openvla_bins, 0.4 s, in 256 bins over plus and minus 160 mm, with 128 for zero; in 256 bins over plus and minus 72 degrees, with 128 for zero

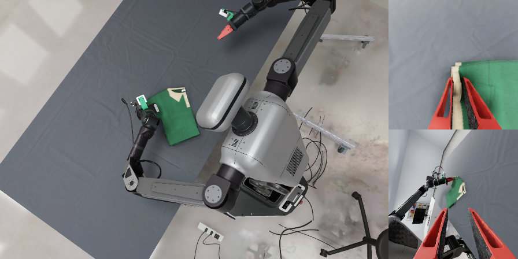R 122 -434 1249, -76 59 27, 3 -38 93, 36. L -249 -113 1373, -25 -37 89, 91 -42 8, 16. Camera 1363, 0 -19 -98

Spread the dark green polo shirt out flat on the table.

128 128 128 128 128 128 94 111 135 54 156 114 140 0
